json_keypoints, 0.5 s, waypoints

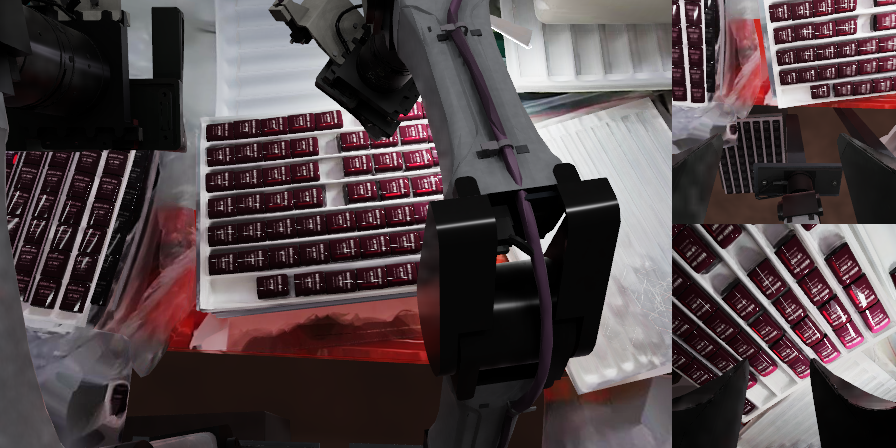R 408 -48 243, 22 28 -93, 86 -50 5, 45. L 278 174 411, 47 0 -88, 1 -100 0, 87. Camera 42 -24 800, 37 5 -93, 3 -100 -4
{"right": {"points": [381.8, -82.3, 354.9, 380.2, -31.9, 241.2, 436.4, -64.7, 244.6]}, "left": {"points": [221.9, 173.8, 516.6, 278.6, 120.8, 410.5, 277.9, 227.8, 410.7]}}

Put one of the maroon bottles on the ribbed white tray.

{"right": {"points": [486.0, -15.0, 273.6, 463.7, 22.6, 158.6, 516.6, 29.7, 163.2]}}
